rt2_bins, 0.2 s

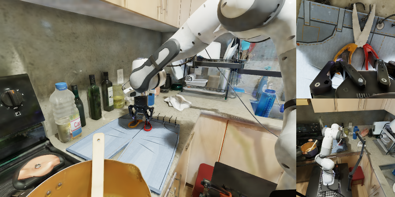R 588 -222 30, 0 -1 -100, -97 -25 0, 62. Camera 201 372 432, 47 -81 -34, -86 -51 1

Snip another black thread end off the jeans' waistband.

0 128 128 129 128 128 128 85
